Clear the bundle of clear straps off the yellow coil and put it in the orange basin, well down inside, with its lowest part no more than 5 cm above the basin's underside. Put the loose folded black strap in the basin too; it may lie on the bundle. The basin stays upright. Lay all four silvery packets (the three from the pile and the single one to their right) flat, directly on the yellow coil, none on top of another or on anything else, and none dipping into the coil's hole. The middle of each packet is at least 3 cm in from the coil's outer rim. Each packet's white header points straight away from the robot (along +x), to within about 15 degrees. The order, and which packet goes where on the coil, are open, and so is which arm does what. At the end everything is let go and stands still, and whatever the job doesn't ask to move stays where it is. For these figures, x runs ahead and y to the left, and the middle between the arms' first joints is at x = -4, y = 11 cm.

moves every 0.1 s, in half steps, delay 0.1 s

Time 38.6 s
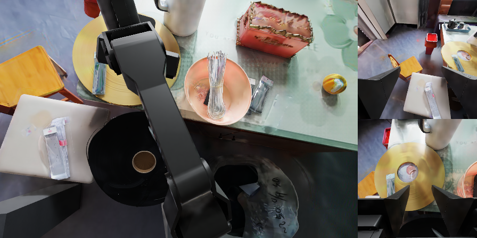C576 R497607316501585553598509483048 L374582279496564577600503503087

R586436495504510503505
R585436493505510504500
R585434493505510504500
R586434495505510504500
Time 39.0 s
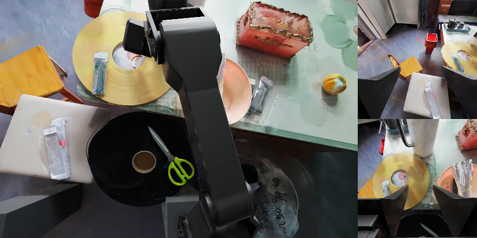C576 R512596315503583555597512477052 L374582279496564577600503503087

R586436495504510503500
R571446494504508503500
R559456496503506501500
R529480498
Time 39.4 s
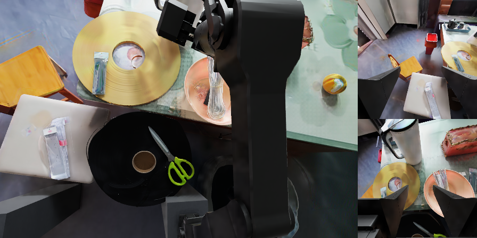C576 R528583314505582557595515472052 L374582279496564577600503503087

R509494500
hold
hold
hold
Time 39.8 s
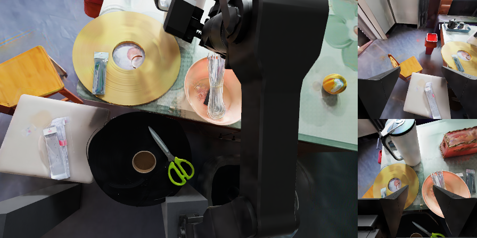C576 R528583314504582557595514472052 L374582279496564577600503503087

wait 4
R515512508498502501500
R561540524494506501500
R617580542487512500500
R674616546482516500500
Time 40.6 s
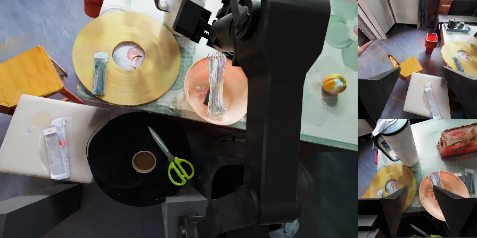C576 R539591319506584553593514467052 L374582279496564577600503503087

R713640530480520504500
R733652503481522508500
R729654476483520511500
R705640455488518511500
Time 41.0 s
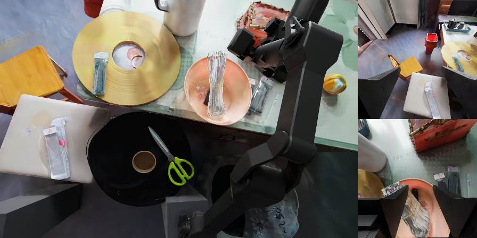C576 R589624318508592539586513450052 L374582279496564577600503503087

R656614449492514511500
R593570462497508506500
R535528484
R504504498
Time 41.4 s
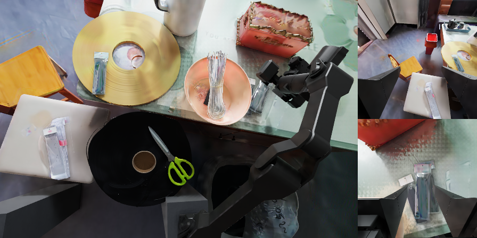C576 R606637311506593536582516445052 L374582279496564577600503503087

R496498502
hold
hold
hold
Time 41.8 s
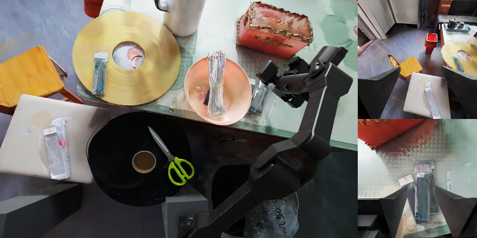C576 R605637312506593537582516446052 L374582279496564577600503503087

hold
R502512504
R506522508
R506528511
R505528509
R504528507498502501500
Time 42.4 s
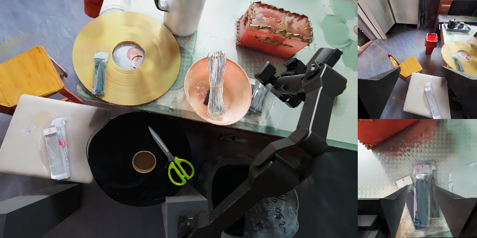C576 R606641313506593537582516446052 L374582279496564577600503503087

R505530504
R502524504
R501518502498500501500
R500508500498500501471
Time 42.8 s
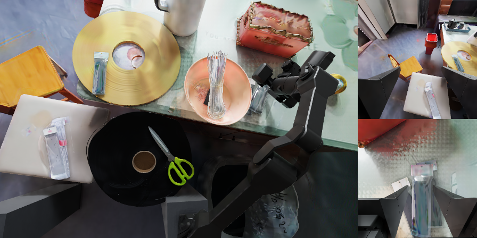C576 R607646314506593536582516445045 L374582279496564577600503503087

R500504500498500501470
R499502498498500501485
R500502500498500501493
R500500500500500500493
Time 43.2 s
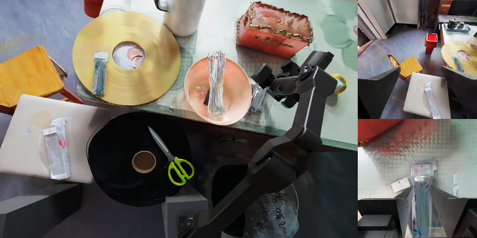C576 R607646314506593535582515445031 L374582279496564577600503503087

R498500501500500500493
R505474502505500497490
R512448501511500492490
R513416500518498486490
R512398501521498484490
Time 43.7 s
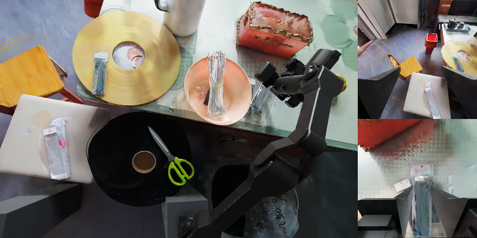C576 R609637314511590541583515446030 L374582279496564577600503503087

R497394495518498488504
R487394489517496489500
R469400485513494491490
R457406480510494493490
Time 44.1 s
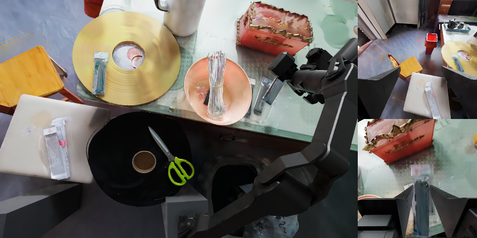C576 R607616313517584552585514450030 L374582279496564577600503503087

R442416476504494495490
R436422473501494497504
R428428470499492498490
R427430469500492500493
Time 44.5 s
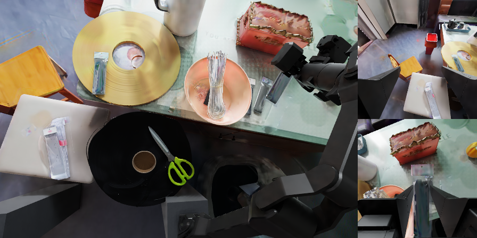C576 R595599308516582554588513454030 L374582279496564577600503503087

R426432467498492501493
R426432467497494499493
R436442473497494499490
R448452478
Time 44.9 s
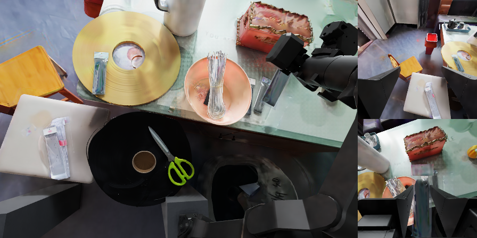C576 R579585302513583554591512459030 L374582279496564577600503503087

R473474487
R494490497500500500504
hold
R502500499500500500490
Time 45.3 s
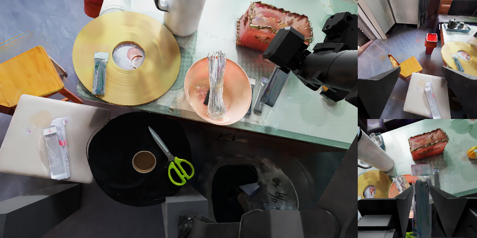C576 R577583300513583554590512459030 L374582279496564577600503503087

hold
hold
R498498501500500500504
hold
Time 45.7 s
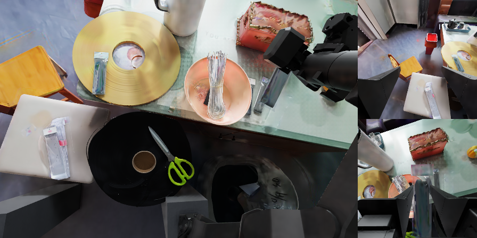C576 R577583301513583554590512459030 L374582279496564577600503503087

R500500500500500500490
hold
R492506506498498501490
R472516524496494502504
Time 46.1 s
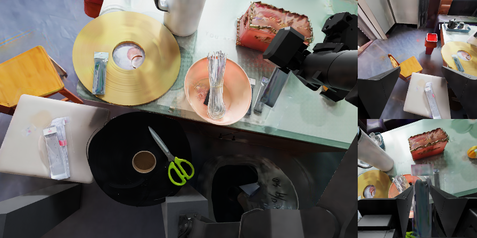C576 R577583301513583554591512459030 L374582279496564577600503503087

R441538547495492503500
R405558564490486503490
R374574574488484504490
R345588575486480503490
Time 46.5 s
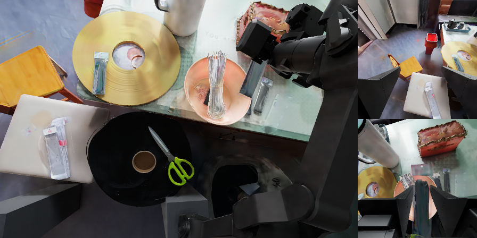C576 R559593312507587549594511468030 L374582279496564577600503503087

R320600566485480501504
R301604551484478499500
R290610530485478497490
R285608508486478494490
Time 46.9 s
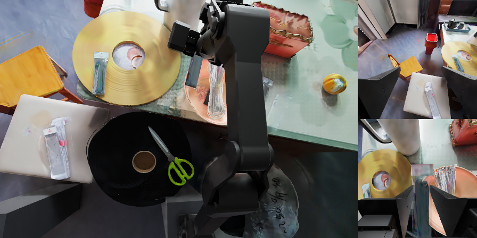C576 R520614322500592540598509481030 L374582279496564577600503503087

R293606485489478492490
R310598470491478491504
R335588458494482492500
R366574456494486494490
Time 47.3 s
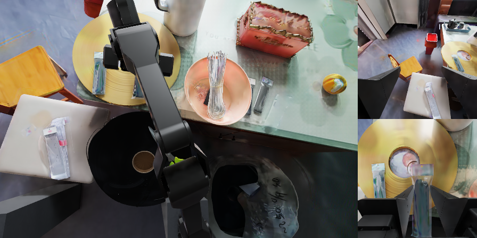C576 R481634317500594534600502497030 L374582279496564577600503503087

R400554460495490496490
R444532475498494496490
R481512490499498498504
hold
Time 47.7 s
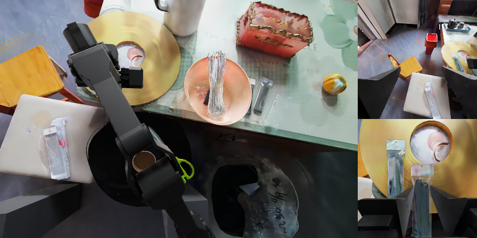C576 R467641311500595533600499502030 L374582279496564577600503503087

R503502501500500500490
hold
hold
R500500500500500500504
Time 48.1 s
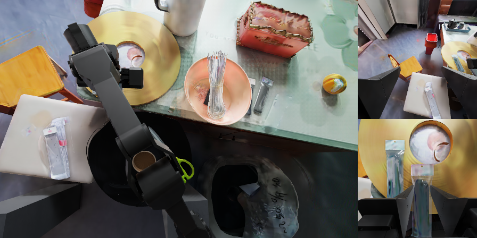C576 R468642311500595533600499501030 L374582279496564577600503503087

hold
R498506501500500500490
R499514503
R500518504
